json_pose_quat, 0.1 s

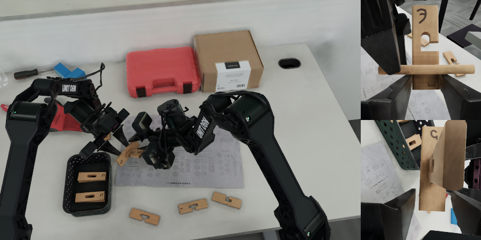R 333 67 144, 18 84 -51, 39 42 82, 40. L 321 104 138, -56 -67 -49, -79 61 7, 28. Camera -136 -28 949, 56 -5 -83, -9 -100 0
{"right": {"position": [0.333, 0.067, 0.144], "rotation": [0.019, -0.219, -0.842, -0.493], "gripper": 0.040}, "left": {"position": [0.321, 0.104, 0.138], "rotation": [0.463, 0.397, -0.768, 0.195], "gripper": 0.028}}

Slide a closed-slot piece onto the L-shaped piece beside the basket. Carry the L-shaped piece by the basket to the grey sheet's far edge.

{"right": {"gripper": 0.043}, "left": {"position": [0.322, 0.107, 0.135], "rotation": [0.465, 0.399, -0.767, 0.192], "gripper": 0.000}}
